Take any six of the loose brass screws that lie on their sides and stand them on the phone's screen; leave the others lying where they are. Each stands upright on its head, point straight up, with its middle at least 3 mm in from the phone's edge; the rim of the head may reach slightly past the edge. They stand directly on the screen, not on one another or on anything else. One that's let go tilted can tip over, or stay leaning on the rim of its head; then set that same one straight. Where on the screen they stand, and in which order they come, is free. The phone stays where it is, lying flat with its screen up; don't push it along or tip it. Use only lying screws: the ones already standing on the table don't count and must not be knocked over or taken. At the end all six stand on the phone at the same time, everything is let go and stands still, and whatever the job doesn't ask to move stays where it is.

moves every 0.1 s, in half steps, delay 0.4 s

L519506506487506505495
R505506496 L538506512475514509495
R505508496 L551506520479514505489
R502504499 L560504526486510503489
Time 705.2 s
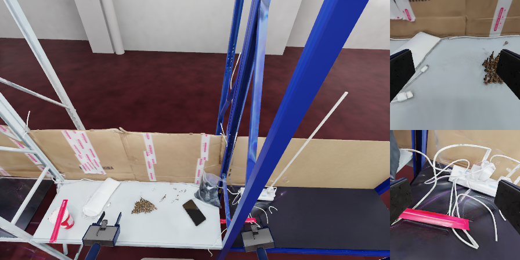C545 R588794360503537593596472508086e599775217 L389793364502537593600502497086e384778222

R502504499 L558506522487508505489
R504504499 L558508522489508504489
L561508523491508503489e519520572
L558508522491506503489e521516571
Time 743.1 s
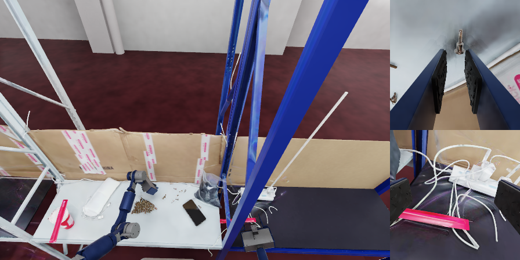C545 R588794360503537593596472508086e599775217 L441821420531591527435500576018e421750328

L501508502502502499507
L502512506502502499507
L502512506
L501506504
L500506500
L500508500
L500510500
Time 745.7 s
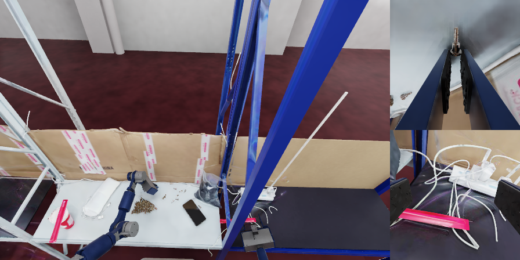C545 R588794360503537593596472508086e599775217 L441823422532590528436500576009e419749329

L519458468485524501500
L529470454488530502500
L535484448494532500500
L535494443496534499500
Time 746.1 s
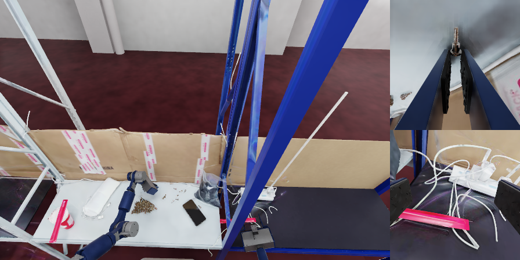C545 R588794360503537593596472508086e599775217 L441823421533591526437501578009e419749329

L535498443498536501500
L533500448500534500500
L532502451500534500500
L527504455499536498500
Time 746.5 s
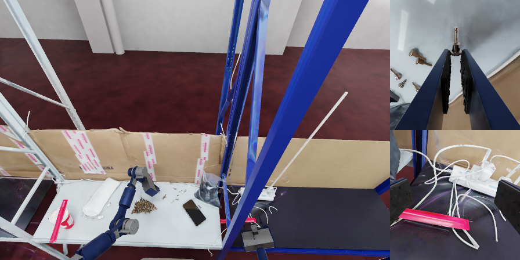C545 R588794360503537593596472508086e599775217 L447818411536593512456505590009e421745331

L526506459501536497500
L522506467503534497500
L517508471503532497500
L509504484501518497500
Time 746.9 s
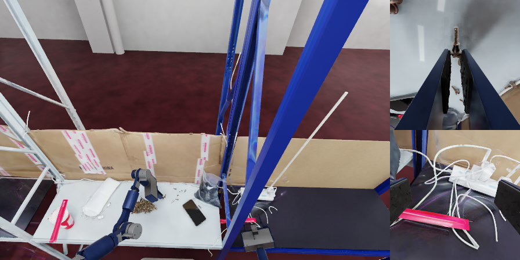C545 R588794360503537593596472508086e599775217 L454818400538593501482506598009e424748328

L507504489501520497500
L508506487503530497500
L506504492503518497500
L502504495503520497500
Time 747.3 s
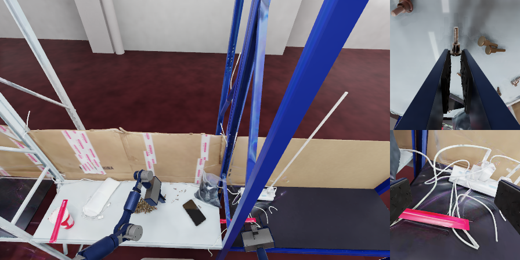C545 R588794360503537593596472508086e599775217 L458819394539592494506503600009e425749327

L504508494505530496500
L502502499503518497500
L500504500
L500510500
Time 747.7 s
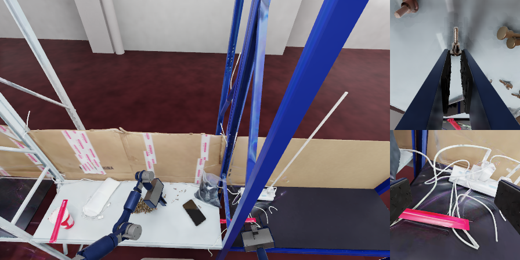C545 R588794360503537593596472508086e599775217 L459821390539591488524503597009e423748328

L500510500
L500510500
L500508500
hold
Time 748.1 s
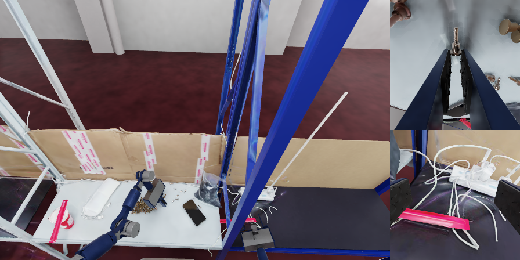C545 R588794360503537593596472508086e599775217 L459823389539591485534501594009e421746330

hold
hold
hold
L500496500500500500514
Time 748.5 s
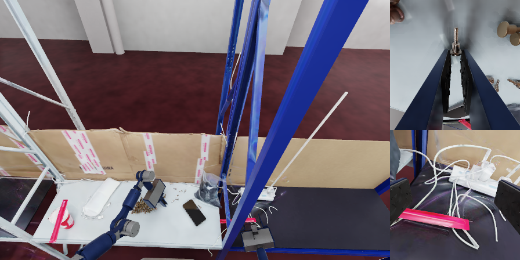C545 R588794360503537593596472508086e599775217 L460823390540591486534500594009e421745331

L501494502500500500510
L502484499
L501474502
L496484501505500513500
L492494503509500526500
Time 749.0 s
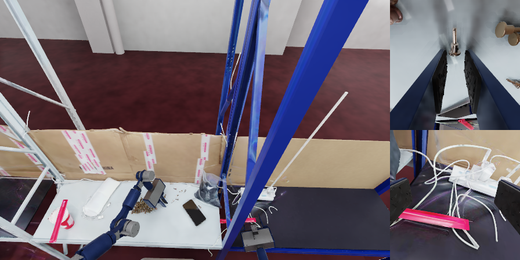C545 R588794360503537593596472508086e599775217 L460823390540591486534500594018e421745331

L489496504511500530500
L482496504510500528500
L491496503505500515500
L492500503505500515500
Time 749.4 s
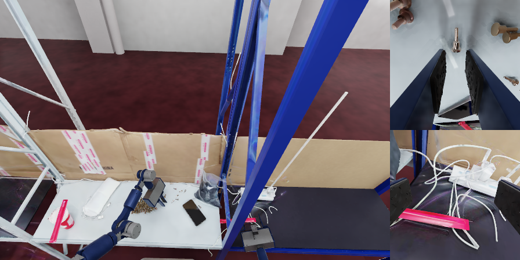C545 R588794360503537593596472508086e599775217 L458820391533594489534500594019e423746329

L489500506507500519500
L489500504506500517500
L494500502503500509500
L496504501504500511500
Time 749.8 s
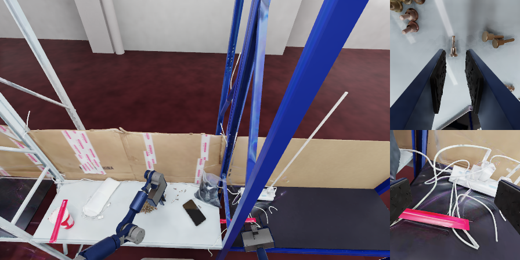C545 R588794360503537593596472508086e599775217 L456819392516599495534500594019e428747327

L494506502506500517500
L494508502506500517500
L496506501504500511500
hold
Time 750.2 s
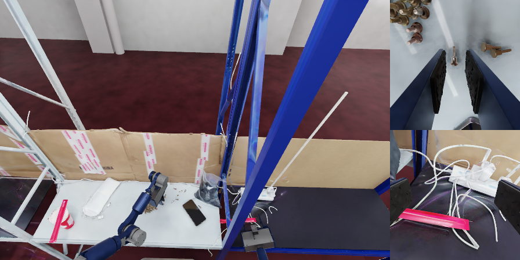C545 R588794360503537593596472508086e599775217 L454819393505600498534500594019e430747326

hold
hold
hold
L500508500
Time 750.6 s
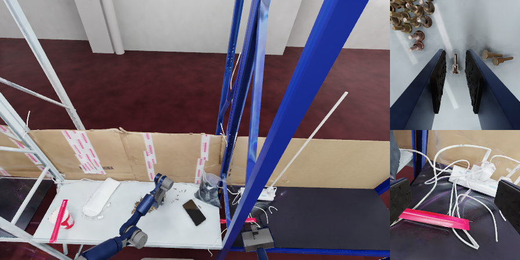C545 R588794360503537593596472508086e599775217 L453820393495600501534501594019e432747325

L500514500503498501500
L497512499
L497512497
L498510501
L500508500
L500508500
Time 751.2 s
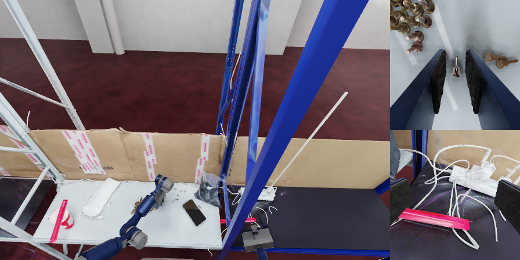C545 R588794360503537593596472508086e599775217 L452823392494600501533500594019e432747324

L500510500
L500506500500498500495
L501500502500498500495
L500500500500500500491
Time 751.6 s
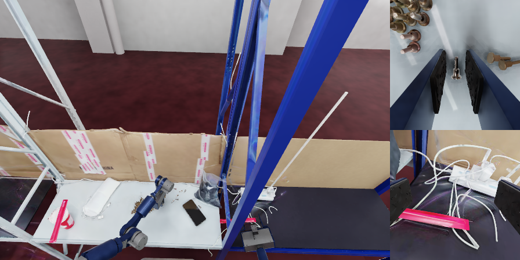C545 R588794360503537593596472508086e599775217 L453824393495600502533500594019e432748324

L501502502500500500492
L499502498500500500495
L500498500500500500495
L501502502500498500495
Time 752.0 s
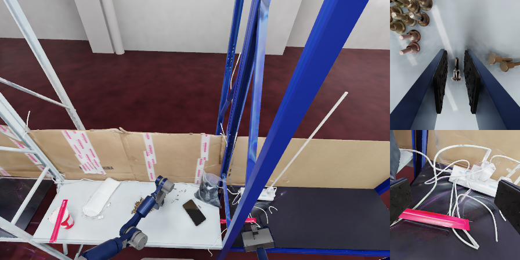C545 R588794360503537593596472508086e599775217 L453825392494600502533500594013e432748324

hold
hold
hold
L500500500500500500505
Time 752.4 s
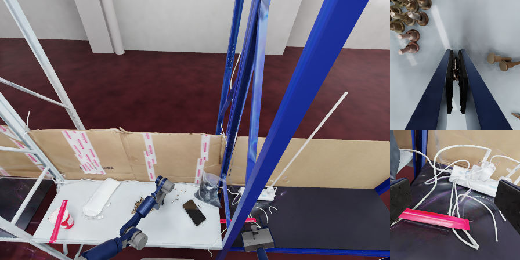C545 R588794360503537593596472508086e599775217 L453825393494600502533500594004e432748324

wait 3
L502484499508514493500
L504468501517526488500
L509474501519528487500
L513484500519530489500
L516490499520530491500
L521488499520528491500
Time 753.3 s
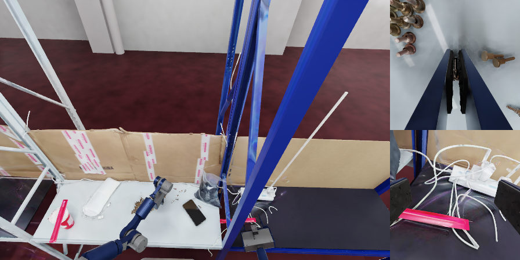C545 R588794360503537593596472508086e599775217 L453822394498600508539494592004e432752321

L522494497519528493500
L525492500521528493500
L528492501523528494500
L529492498524528496500
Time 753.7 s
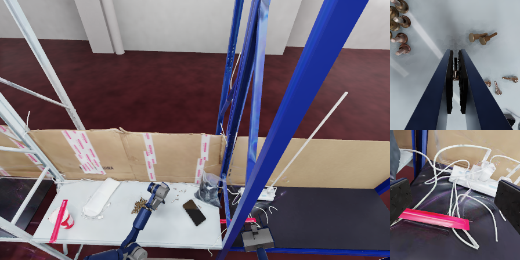C545 R588794360503537593596472508086e599775217 L456819393509597521558478578004e432764311

L531492498522528497500
L534492499523528498500
L534494501525528500500
L536494500525526498500
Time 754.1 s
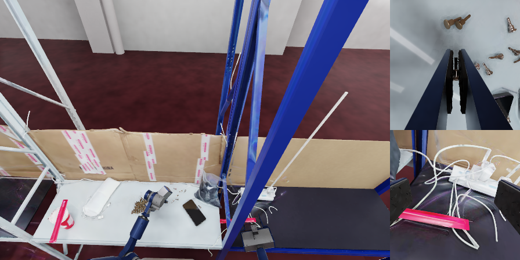C545 R588794360503537593596472508086e599775217 L462816394520592534572463559004e429771303

L536494500525526500500
L536494500528526501500
L536494500528526501500
L536494500526526502500
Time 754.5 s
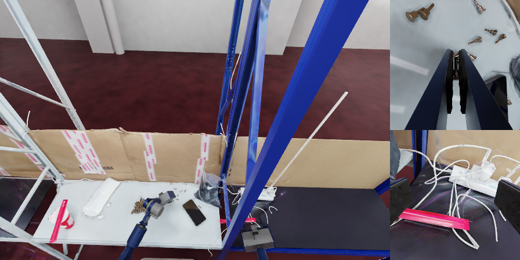C545 R588794360503537593596472508086e599775217 L469814394530584546581453534004e425777297

L536494500528524501500e479516477
L536494500528524501500e479514476
L536496500528522503500
L536498500528522503500
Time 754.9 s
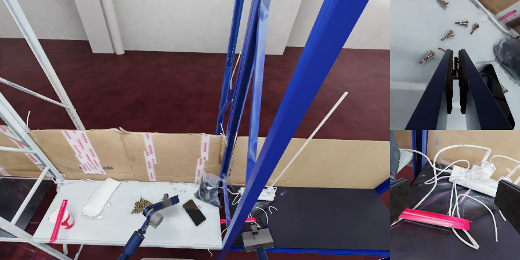C545 R588794360503537593596472508086e599775217 L478813395540573555586449507004e419782291

L534496501530522502500
L532498501530520502500
L532500501530520502500
L530500500533520503500
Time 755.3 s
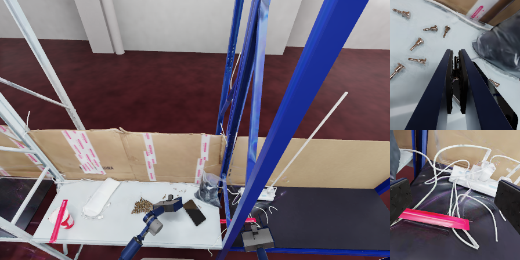C545 R588794360503537593596472508086e599775217 L486811395550560562585451480004e413785287

L528500501533518503500
L525502500531516504500
L513502500518510502500
L511502500520508502500
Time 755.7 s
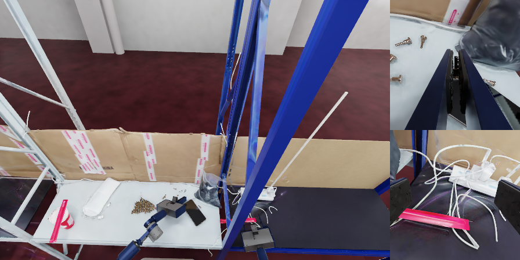C545 R588794360503537593596472508086e599775217 L493810396559546566580460456004e407787286

L515502501526510502500
L513500500520510502500
L507504502520508502500
L509502501524508502500
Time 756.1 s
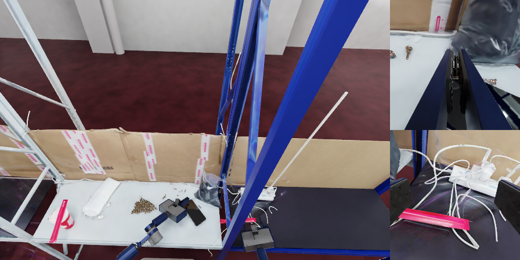C545 R588794360503537593596472508086e599775217 L498811396565534568576472441004e403788286

L508504499522508503500
L506504500526508502500
L506508500532508500500
L504504501522504501500
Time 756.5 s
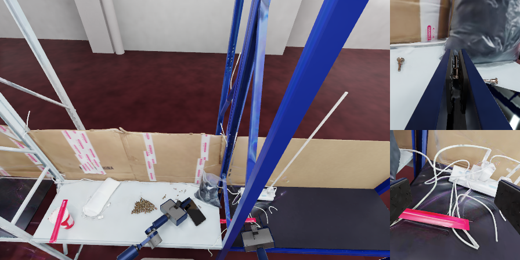C545 R588794360503537593596472508086e599775217 L500812395570524568571483432004e403788285

L503500501506502500500
hold
hold
hold
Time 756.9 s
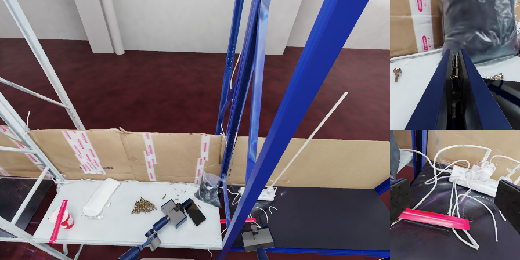C545 R588794360503537593596472508086e599775217 L502815395573512567568498426004e405788285

hold
L505506496
L509512495501498502500
L509512495
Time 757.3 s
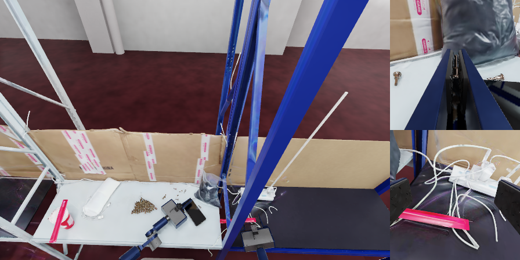C545 R588794360503537593596472508086e599775217 L502814395574509567567499426004e406787285

L505508496
L502508499
L501510502
L500510500
L500510500
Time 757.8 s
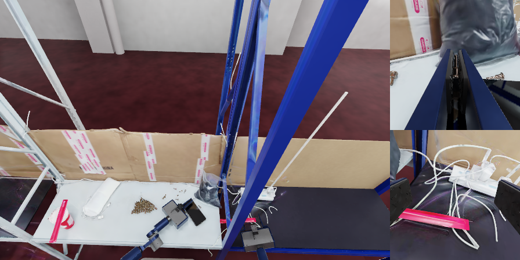C545 R588794360503537593596472508086e599775217 L503815395573510567568500426004e408787284

L500506500
hold
hold
hold
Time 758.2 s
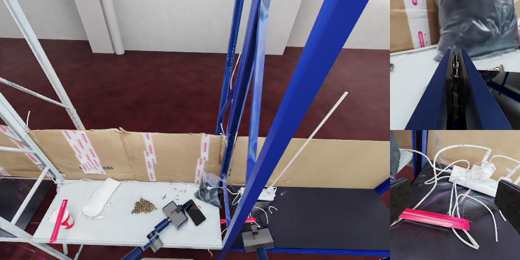C545 R588794360503537593596472508086e599775217 L503818394573510567568500426004e409787284

hold
L500502500
L500504500
L500502500500500500514
L500500500500500500512
hold
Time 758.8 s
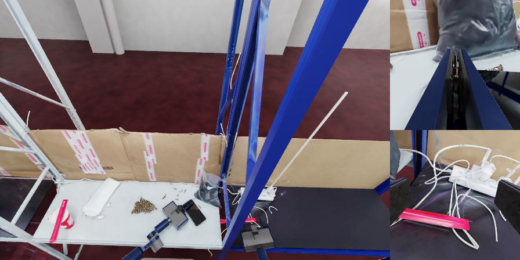C545 R588794360503537593596472508086e599775217 L504818394574509567567500426004e409787284

hold
hold
hold
L487482488
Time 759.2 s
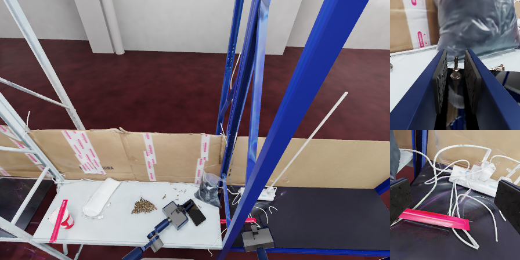C545 R588794360503537593596472508086e599775217 L504818394573509567567500426017e409787284

L474464475
L483470481492496513517
L497474491483490525517
L511480494481490526505
L521486495481492526500
L531492498479492526500
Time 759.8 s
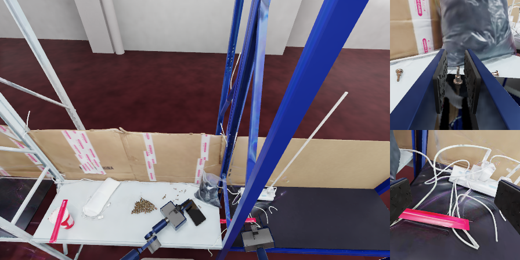C545 R588794360503537593596472508086e599775217 L500814392572512568568501427022e405788281

L534494501477492525500
L539498501476496523500
L543502502476498521500
L542508500476500521500
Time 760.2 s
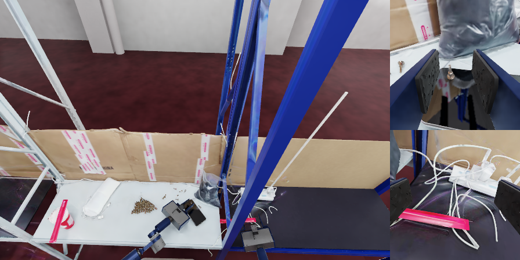C545 R588794360503537593596472508086e599775217 L503812390563536569573504431033e407788282

L536512500477502519500
L524504502487502511500
L520506502488504508500
L517512500483504512500
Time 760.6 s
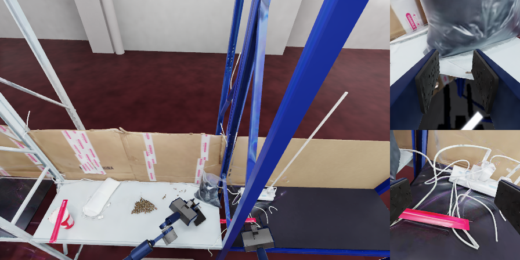C545 R588794360503537593596472508086e599775217 L511812390552559562574505433033e420782292

L513512500485504512500
L511504502491504505500
L507506502491502505500
L504508501490502508500
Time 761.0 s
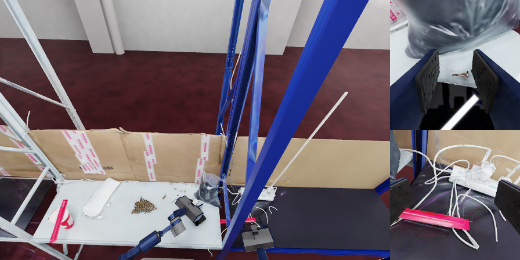C545 R588794360503537593596472508086e599775217 L516815390547572552572504430033e428774301

L506508500492504507500
L504508501492504507500
L503508501489504506500
L504504501493502505500
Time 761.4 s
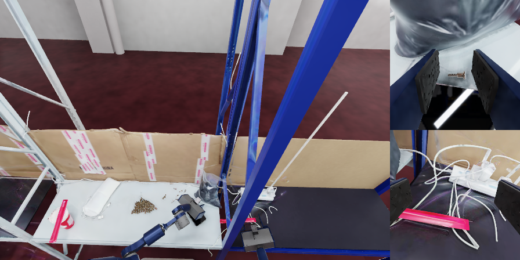C545 R588794360503537593596472508086e599775217 L518817390544578545570502429033e432768306

hold
hold
hold
hold
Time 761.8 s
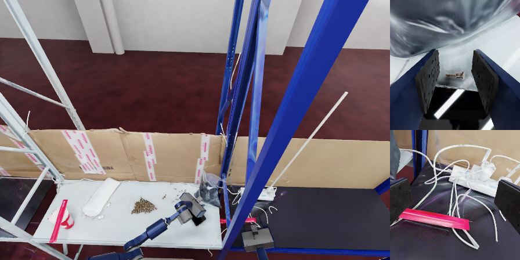C545 R588794360503537593596472508086e599775217 L519819390541583538568500427033e435762311

L496510499497496503500
L493518498494494506500
L493516498494494506500
L496510499495494504500
L497508499
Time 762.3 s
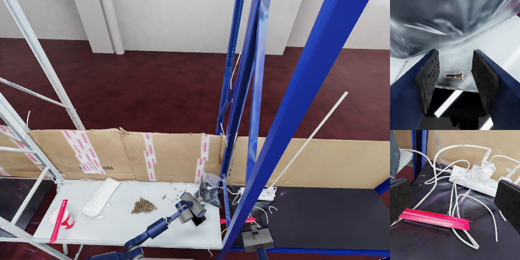C545 R588794360503537593596472508086e599775217 L519819390540584537568500427033e436761311

L498508501
L498510501
L500510500
L500510500
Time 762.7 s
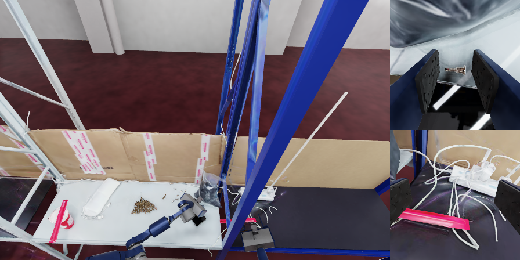C545 R588794360503537593596472508086e599775217 L518822389535586535571499430033e438758312

L500506500
hold
hold
hold
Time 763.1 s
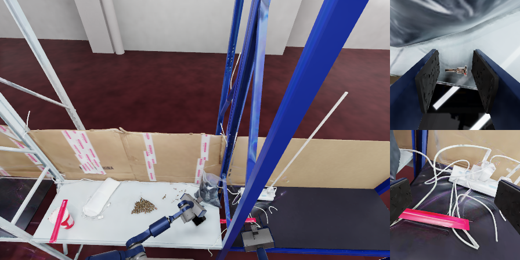C545 R588794360503537593596472508086e599775217 L518823390535586536572500430033e438758313

L499504498
L499508498
L498506501499500503495
L498504501499500503495
L500500500500500500489
L500500500500500500489
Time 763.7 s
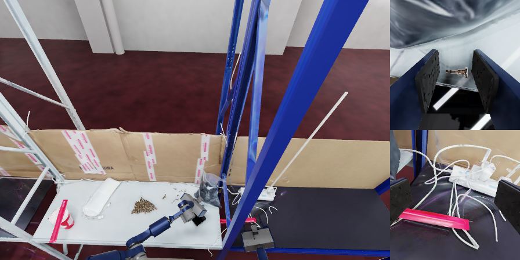C545 R588794360503537593596472508086e599775217 L518823390535586536572500430033e438758313

L497522499498498501489
L503502501500500500490
L497502499498500501491
L497502499500500500492
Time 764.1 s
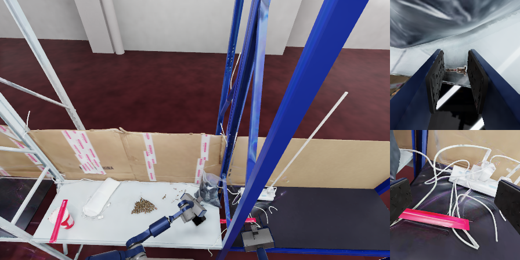C545 R588794360503537593596472508086e599775217 L518822390535586536571500430022e438758313

L497504499500500500493
L497504499498500501494
L497504499498500501495
L497504499500500500495
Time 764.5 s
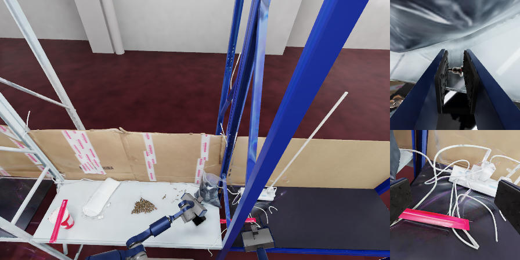C545 R588794360503537593596472508086e599775217 L519822391536586537571500430014e439757313

L497502499501500502505
L497504497
L497504497
L497504499
